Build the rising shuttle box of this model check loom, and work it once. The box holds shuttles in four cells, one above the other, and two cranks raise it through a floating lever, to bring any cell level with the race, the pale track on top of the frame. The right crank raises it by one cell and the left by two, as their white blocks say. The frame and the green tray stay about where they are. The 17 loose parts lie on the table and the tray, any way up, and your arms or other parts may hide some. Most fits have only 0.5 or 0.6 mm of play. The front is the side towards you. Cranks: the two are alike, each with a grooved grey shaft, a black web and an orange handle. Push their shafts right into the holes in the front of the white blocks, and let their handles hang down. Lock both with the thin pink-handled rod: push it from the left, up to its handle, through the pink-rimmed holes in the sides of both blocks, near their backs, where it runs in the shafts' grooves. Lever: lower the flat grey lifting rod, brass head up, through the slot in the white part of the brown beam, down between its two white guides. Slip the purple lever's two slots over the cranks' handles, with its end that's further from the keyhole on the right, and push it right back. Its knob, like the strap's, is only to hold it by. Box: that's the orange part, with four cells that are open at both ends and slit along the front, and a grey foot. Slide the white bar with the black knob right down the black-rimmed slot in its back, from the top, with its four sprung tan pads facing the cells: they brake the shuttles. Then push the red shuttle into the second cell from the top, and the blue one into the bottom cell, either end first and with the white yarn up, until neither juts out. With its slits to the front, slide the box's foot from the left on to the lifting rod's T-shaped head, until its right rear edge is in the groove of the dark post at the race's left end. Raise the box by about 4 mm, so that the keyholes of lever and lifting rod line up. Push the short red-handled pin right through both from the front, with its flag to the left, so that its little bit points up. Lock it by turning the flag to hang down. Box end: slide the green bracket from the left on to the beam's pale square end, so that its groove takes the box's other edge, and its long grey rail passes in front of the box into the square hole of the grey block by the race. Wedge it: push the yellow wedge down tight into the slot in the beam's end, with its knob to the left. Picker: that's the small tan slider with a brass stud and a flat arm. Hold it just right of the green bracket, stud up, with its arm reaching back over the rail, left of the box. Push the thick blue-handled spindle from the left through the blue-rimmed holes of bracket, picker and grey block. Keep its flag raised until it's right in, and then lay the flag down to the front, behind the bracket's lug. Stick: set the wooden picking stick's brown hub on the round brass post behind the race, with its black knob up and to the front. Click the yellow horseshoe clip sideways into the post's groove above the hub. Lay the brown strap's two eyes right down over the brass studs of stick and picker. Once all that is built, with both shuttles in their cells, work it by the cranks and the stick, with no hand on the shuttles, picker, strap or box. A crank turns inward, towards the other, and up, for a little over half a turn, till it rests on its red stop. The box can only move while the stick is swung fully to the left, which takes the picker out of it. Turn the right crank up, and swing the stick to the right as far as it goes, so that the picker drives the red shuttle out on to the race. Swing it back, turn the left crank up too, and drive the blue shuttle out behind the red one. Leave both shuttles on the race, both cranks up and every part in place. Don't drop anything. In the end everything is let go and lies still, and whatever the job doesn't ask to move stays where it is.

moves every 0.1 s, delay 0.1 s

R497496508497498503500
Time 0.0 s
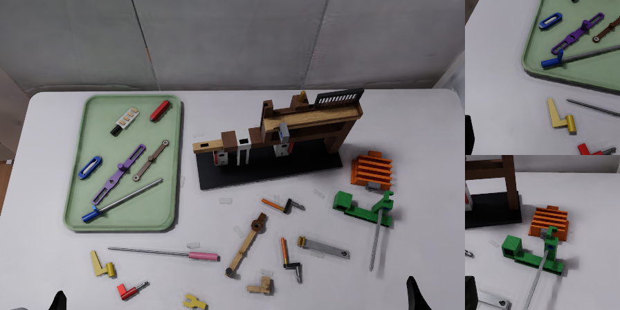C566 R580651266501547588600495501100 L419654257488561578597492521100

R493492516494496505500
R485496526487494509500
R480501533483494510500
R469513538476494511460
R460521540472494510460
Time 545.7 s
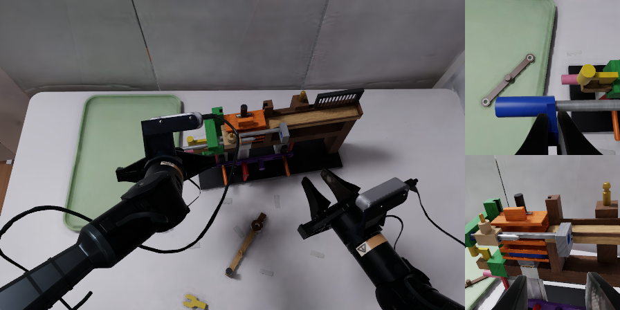C566 R534652309452515587588515546036 L469657322489576564599501516006

R500502499 L513500501
R500503499 L511500500
R500502499 L511500500
R499502498 L511500500
R499503498 L509500500
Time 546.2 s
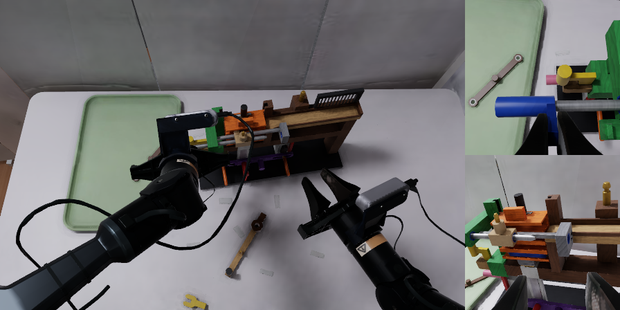C566 R534652309452515587588515546036 L475657323489576564599501516006

R499502498 L508500500
R499502498 L509500500
R499503499 L509500500
R500503499 L508500500
R500502499 L505500500
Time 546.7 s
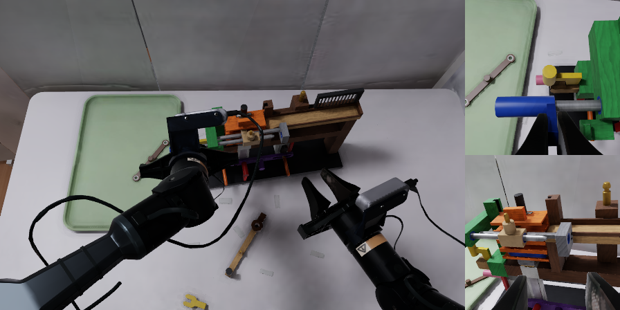C566 R534652309452515587588515546036 L478657324489576564599501516006

R500502498 L503500500
R499502498
R499502498
R499503499
R500503499
R500503499
R500503499
R499503498
R499503498
R499503498
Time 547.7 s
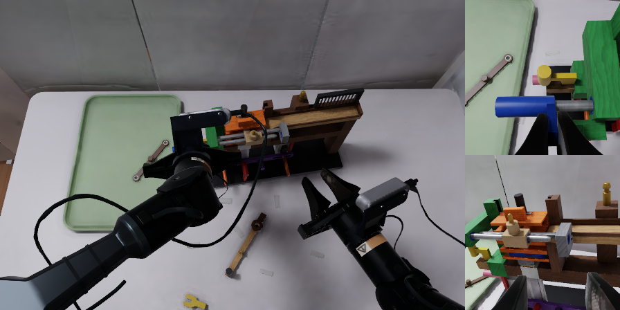C566 R534652309452515587588515546036 L480657324489576564599501516006

R500503499
R500503499
R500502499 L503500500500500499500
R499503498 L507500500
R499503498 L511500500
R499503498 L514500501
R500503499 L515500501500499499500
R500503499 L514500501
R500503499 L512500500
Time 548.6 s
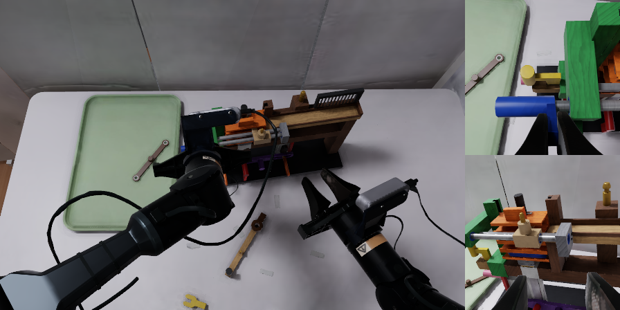C566 R534652309452515587588515546036 L484657325489576564599501516006

R499503498 L510500500
R499503498 L508500500
R499503498 L506500500
R500503499 L506500500
R500503499 L503500500
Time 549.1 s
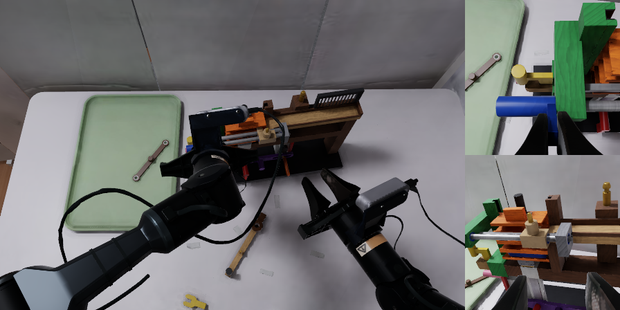C566 R534652309452515587588515546036 L486657325487576563598502518006

R500502499 L500500501
R499503498
R499503498
R499503498
R500503499
R500503499
R500503499
R499503498
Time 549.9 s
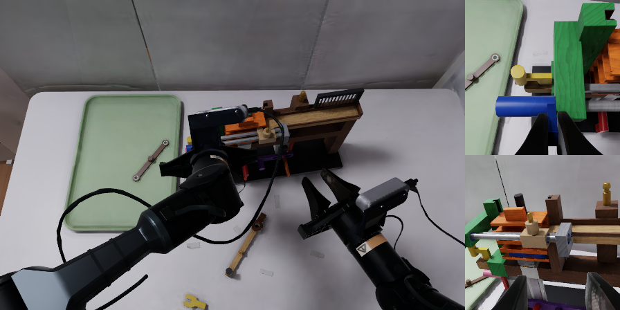C566 R534652309452515587588515546036 L486657325488576564599501517006

R499503498
R499502498
R500503499
R500503499
R500503499
R499503498
R499502498
R499502499
R500502499
R489510502493498501500 L500500499500501500526
R478518506485496503500 L500499500500501500526
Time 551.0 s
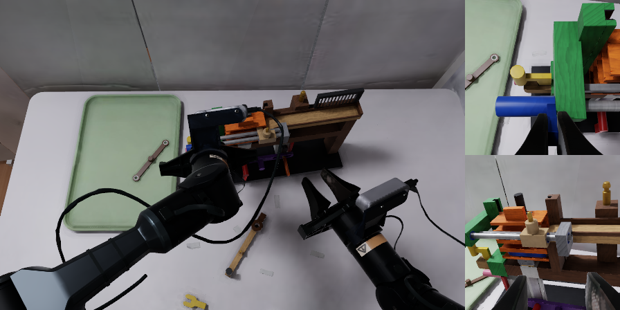C566 R533652309452515586588515546036 L486657325489576564599500516011

R468528508476495505512 L500488489500500500514
R465534508470495506512 L499477477
R465538504466497506505 L513461479500505497500
R466540501465499505500 L526451486502511492500
R468542498464501503500 L535447498505517489500
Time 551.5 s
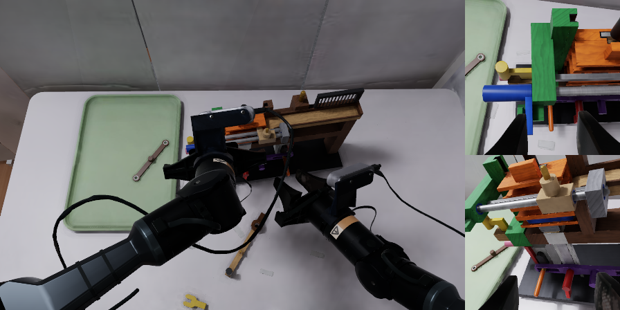C566 R522663312447539575584536541047 L492648321498575566599493512031

R471543496463503501500 L540447506507519488500
R475542494463506499500 L541442508511520488500
R479542491463508498500 L539439508513520487500
R484541488464511495500 L534437507515519488500
R488540487465513492500 L530435506516518488500
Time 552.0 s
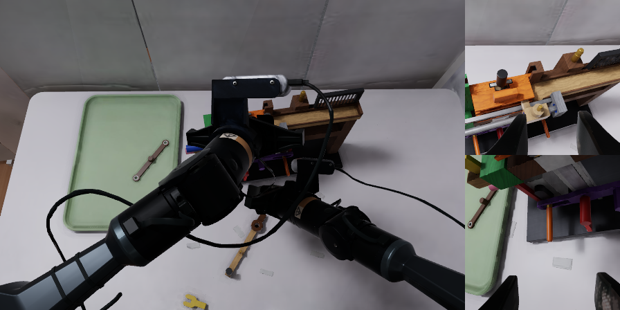C566 R511679311451571550586550512047 L509622323532561572594472481031

R494537486467514489500 L523441504515515490500
R498535485468515488500 L518448502514512492500
R502531484472516487500 L510471501508507496500
R505528484475516485500 L504490502503503500500
R507523485479515485500 L501503503
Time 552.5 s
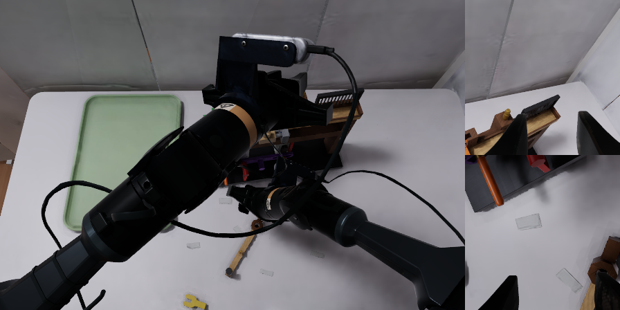C566 R508692307471593524591534475047 L518599324554540574584464458031

R508520486482514485500 L500506503
R509518487484513485500 L499507503
R510517488485513485500 L499507502
R509519490489510488500 L499507502
R508521491492507491500 L499506502
